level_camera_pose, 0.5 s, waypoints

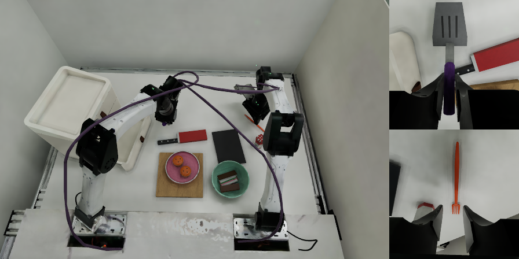R 307 898 535, -1 100 3, 78 -1 63, 31. L -103 857 497, 4 93 37, 97 5 -22, 16. Camera 963, 2 88 47, 100 -2 0
R577725384499600503578499563031 L474714374504593537597505478016

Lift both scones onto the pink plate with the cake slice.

R577725384499600504578499563032 L476717400500584555600500500000
